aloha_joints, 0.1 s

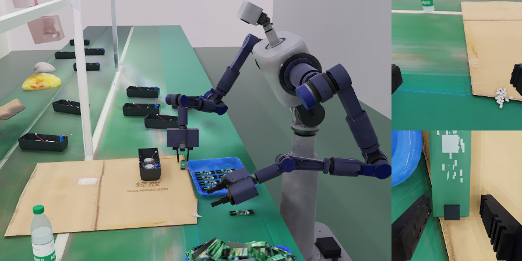R joints -35 78 53 -97 35 101 -41, 425 -137 22, 2 21 -98, 99 -11 0, 38. L joints 92 93 -80 -124 23 27 -17, 365 434 129, 92 1 -38, 2 -100 2, 82. Camera 568 1775 870, -10 -93 -34, -99 11 0
[1.603, 1.630, -1.391, -2.157, 0.409, 0.476, -0.303, 1.00, -0.609, 1.355, 0.926, -1.687, 0.611, 1.763, -0.721, 0.46]

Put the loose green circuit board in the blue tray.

[1.603, 1.630, -1.391, -2.157, 0.409, 0.476, -0.303, 1.00, -0.611, 1.359, 0.924, -1.683, 0.609, 1.758, -0.722, 0.46]
